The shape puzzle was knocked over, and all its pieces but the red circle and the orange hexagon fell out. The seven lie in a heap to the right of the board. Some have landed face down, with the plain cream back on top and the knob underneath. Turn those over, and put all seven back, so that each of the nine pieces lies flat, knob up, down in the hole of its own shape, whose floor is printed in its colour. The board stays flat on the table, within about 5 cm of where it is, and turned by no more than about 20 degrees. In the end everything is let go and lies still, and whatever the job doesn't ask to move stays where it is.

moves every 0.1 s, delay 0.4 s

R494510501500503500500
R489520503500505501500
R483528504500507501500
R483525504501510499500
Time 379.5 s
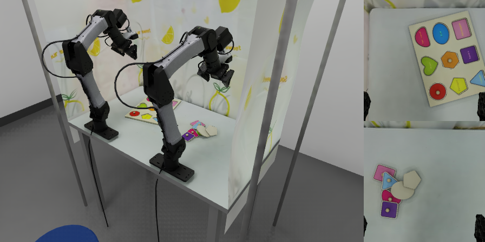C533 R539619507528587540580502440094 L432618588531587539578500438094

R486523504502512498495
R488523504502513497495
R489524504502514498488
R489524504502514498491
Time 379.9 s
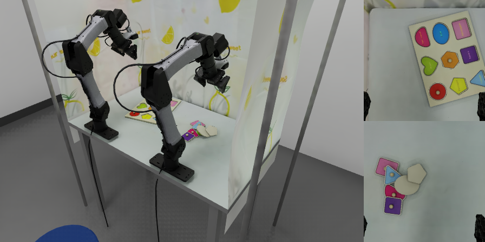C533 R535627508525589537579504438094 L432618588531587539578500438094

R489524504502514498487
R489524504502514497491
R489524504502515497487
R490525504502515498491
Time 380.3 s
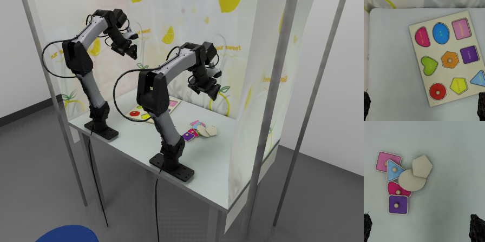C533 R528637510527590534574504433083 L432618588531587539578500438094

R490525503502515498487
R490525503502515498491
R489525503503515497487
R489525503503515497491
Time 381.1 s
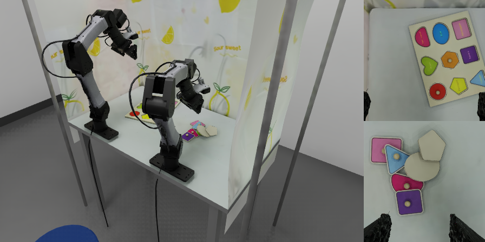C533 R516657513530592526561503420050 L432618588531587539578500438094

R495521501501512498500
R496518501501511497500
R497516501501511497500
R494519500499509497500
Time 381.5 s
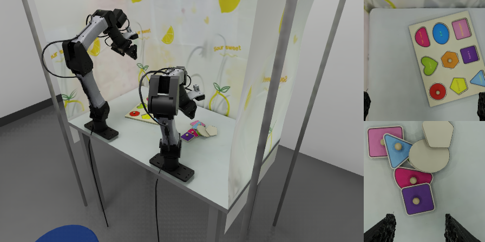C533 R510666514532592523553503415045 L432618588531587539578500438094

R497515497499507497500
R499511497499507497500
R500510497499506497500
R499511496498505497500
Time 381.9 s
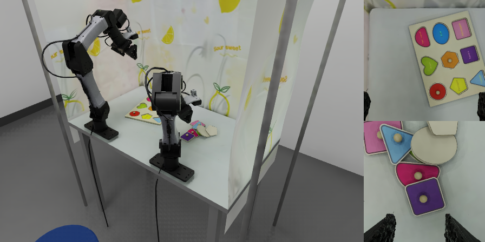C533 R507672516533592522546504411045 L432618588531587539578500438094

R499511495497505497500
R500511494497505497500
R500510495498504497500
R500510494498504497500
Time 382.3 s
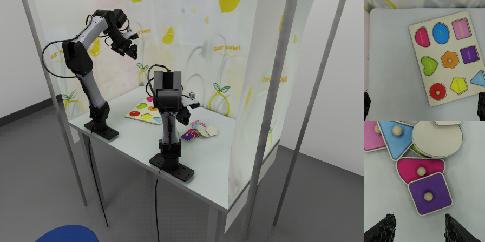C533 R505675517533592521541505409045 L432618588531587539578500438094

R501508494497503496500
R503506493497503496500
R504504493497502496500
R504502492497502496500
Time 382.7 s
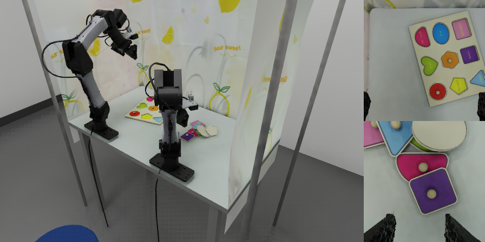C533 R503678517533592520538506408045 L432618588531587539578500438094

R504502492497501496500
R504503492497501496500
R504503492497501497500
R503502494497501498500
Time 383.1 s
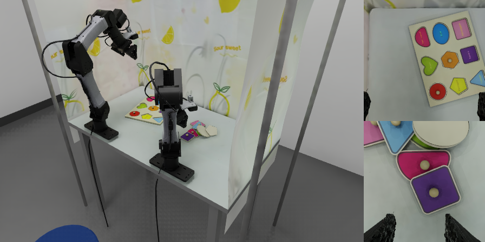C533 R502679518534592519537506407045 L432618588531587539578500438094

R502500496
R501501497
R500500497
R500500497
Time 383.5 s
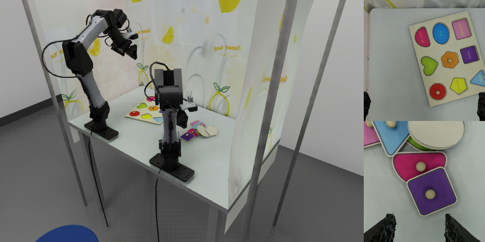C533 R503679517536591519536505407045 L432618588531587539578500438094

R500500497
hold
hold
hold
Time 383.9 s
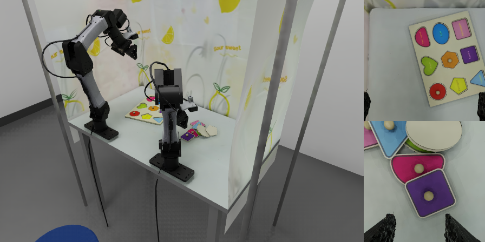C533 R504679517537591518536504407045 L432618588531587539578500438094

hold
hold
hold
R502505502
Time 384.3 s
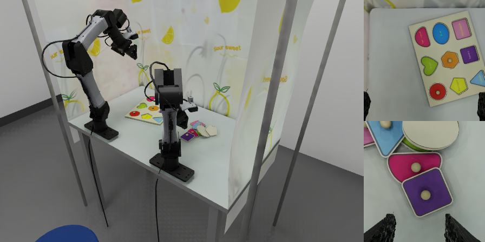C533 R504680516537591517536503407045 L432618588531587539578500438094

R505510502
R508515503
R509518504
R509517507502499500500
R509517509
R506515510503499500500
R504514509503499501500
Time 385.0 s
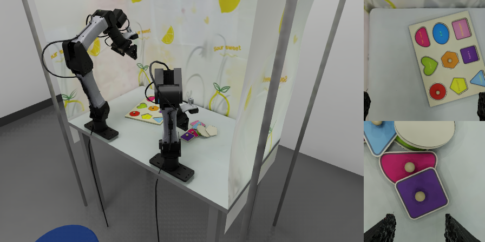C533 R505682514537592514535500406045 L432618588531587539578500438094

R502512509504499501500
R502511508504499501500
R501510507504499501500
R501510507503499501500
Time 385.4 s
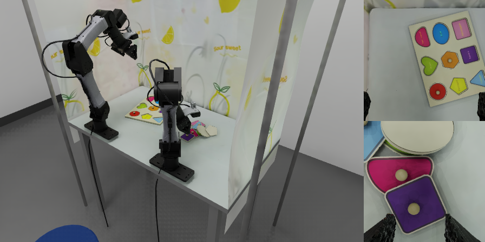C533 R507687515538592512535498406045 L432618588531587539578500438094

R501510506503499501500
R501511506503500501500
R501510506503500501500
R501510506503500501500
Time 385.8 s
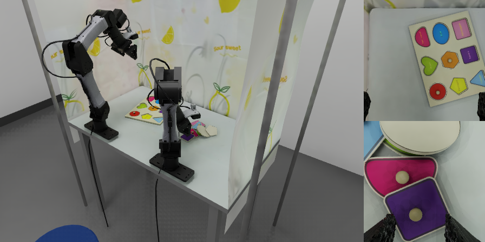C533 R507690515538591513536499407045 L432618588531587539578500438094

R501507506503500501500
R501505505503500501500
R501503505503500501500
R501503504503500501500
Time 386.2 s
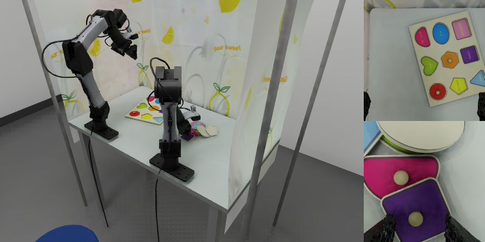C533 R508693515538591513536498407045 L432618588531587539578500438094

R501503503
R501503503
R501502503
R500501504
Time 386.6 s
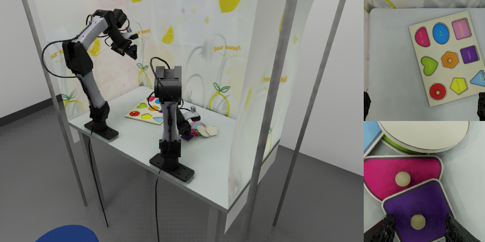C533 R508693516538591514536499407045 L432618588531587539578500438094

R499500503
hold
hold
hold
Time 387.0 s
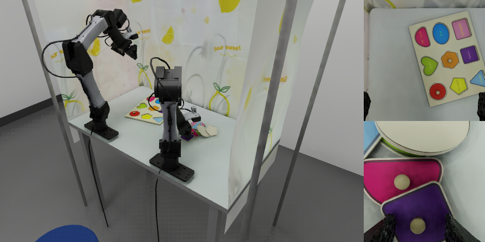C533 R508694516538591515535500406045 L432618588531587539578500438094

hold
hold
R500500499500500500460
R500500499500500500460
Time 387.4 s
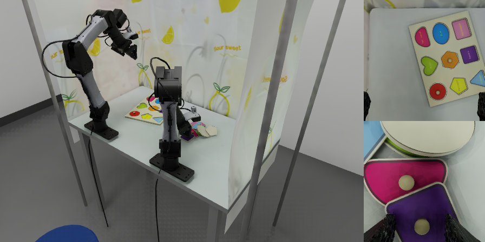C533 R508694517538591516536501407045 L432618588531587539578500438094

R500500499500500500477
R500500500500500500491
R500500500500500500491
R500500500500500500491
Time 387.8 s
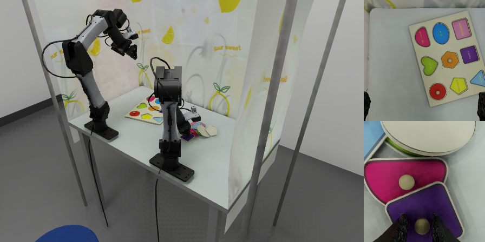C533 R508694517537591516536501407017 L432618588531587539578500438094

R499489500
R498479500
R492471511500497502491
R487465523500495503491
R483470531499494504491
R479479530497493504491
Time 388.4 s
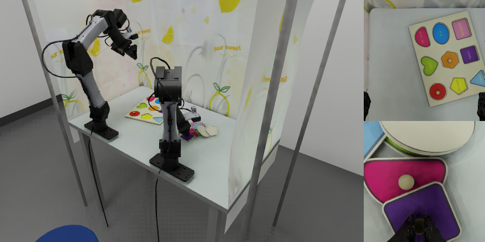C533 R508694516537591515536501407010 L432618588531587539578500438094

R477489525494492504491
R477491525494492504491
R478490528496492504491
R478489530497493504491
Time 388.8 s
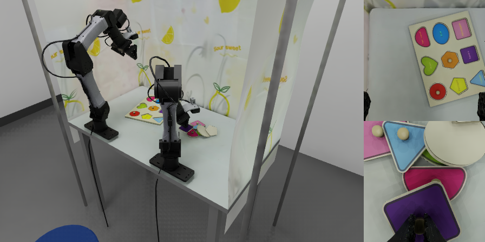C533 R505685524535592520538505408010 L432618588531587539578500438094

R477490530497493504491
R476492530496492504491
R476494530496492504491
R476495530496492504491
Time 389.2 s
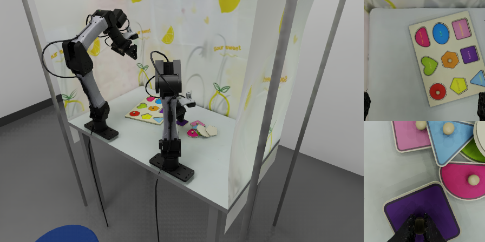C533 R500683533530594519544504410010 L432618588531587539578500438094

R476496529496492504491
R476496529496492505491
R475498529496492505491
R475499529496492504491
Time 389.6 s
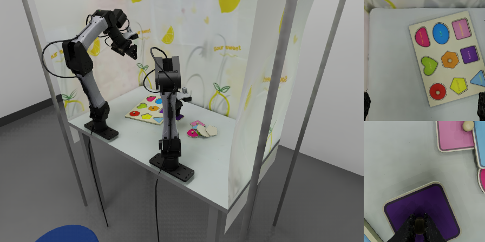C533 R494681544525595519550504413010 L432618588531587539578500438094

R474500529496492504491
R474501528495492504491
R475501527495492504491
R475501526495492504491
